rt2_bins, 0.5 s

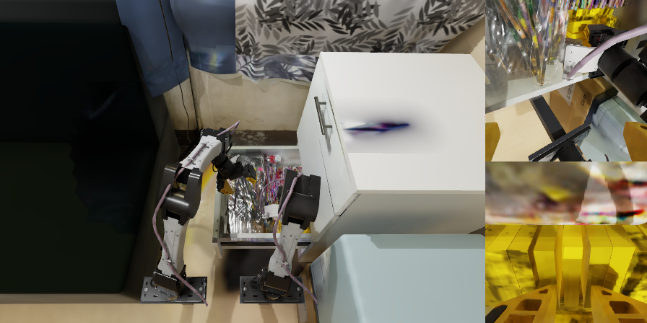R 285 -258 229, -1 -16 -99, 100 0 -1, 23. L 338 -60 421, -32 -55 -78, 13 -83 54, 90. Camera -117 -44 1299, 54 -2 -84, 0 -100 2

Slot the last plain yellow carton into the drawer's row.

0 138 127 167 125 119 128 194 128 128 128 128 128 128 10
